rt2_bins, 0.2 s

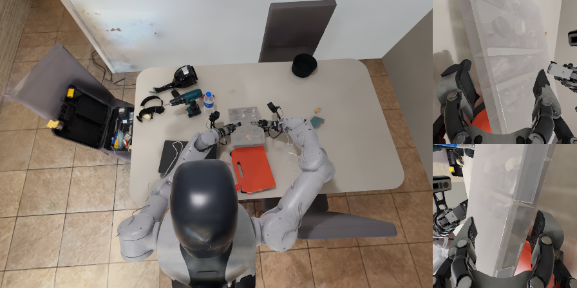R 542 -279 111, 31 78 -55, -1 -57 -82, 78. L 540 -161 111, 49 -70 -51, 2 -58 81, 78. Camera 55 -39 1241, 32 -1 -95, -5 -100 -1

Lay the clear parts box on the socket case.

0 128 128 128 128 128 128 92 128 128 127 128 128 128 92
